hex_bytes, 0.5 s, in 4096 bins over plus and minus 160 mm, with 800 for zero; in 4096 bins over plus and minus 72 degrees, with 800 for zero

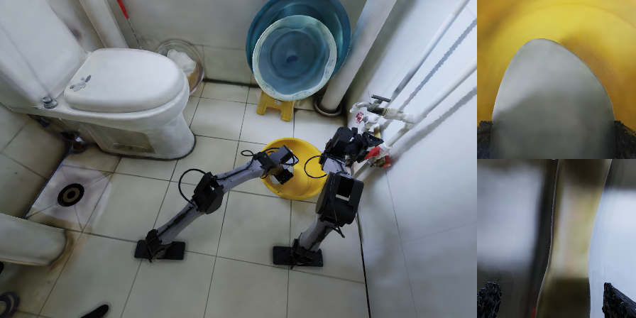R 555 712 485, 100 2 5, 1 -98 18, 71. L 218 916 483, 46 84 29, 54 -1 -84, 81. Camera 972, 0 86 52, 100 -1 0

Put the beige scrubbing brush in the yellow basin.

8037FE8017FD8007FF7017597FA9178067F57FC46A
